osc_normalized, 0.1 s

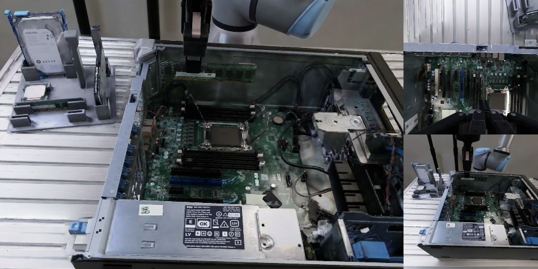R 386 -109 238, 0 -1 -100, -100 1 0, 3. Camera 764 -118 497, -68 5 -73, 2 100 5

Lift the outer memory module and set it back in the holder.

[0.021, 0.057, -0.153, -0.001, -0.002, -0.005, 1.00]
